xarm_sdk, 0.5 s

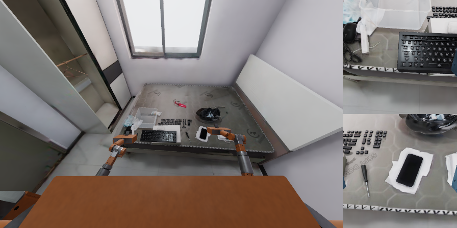R 588 -395 388, 72 0 -69, -2 -100 -2, 88. L 536 372 359, 74 -2 -67, 0 -100 2, 88. Base. Camera 59 -2 1148, 69 0 -73, 0 -100 0
right.set_servo_cartesian([588.0, -395.1, 387.8, -178.6, -46.2, -2.0])
right.set_gripper_position(850)
left.set_servo_cartesian([536.0, 371.6, 358.6, 178.1, -48.0, 1.1])
left.set_gripper_position(850)
base.move(0.0, 0.0, 0.0)

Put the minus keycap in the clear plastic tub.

right.set_servo_cartesian([588.0, -395.1, 387.9, -178.6, -46.3, -2.0])
left.set_servo_cartesian([536.1, 371.7, 358.7, 178.1, -48.0, 1.2])
base.move(24.6, -3.3, -0.3)
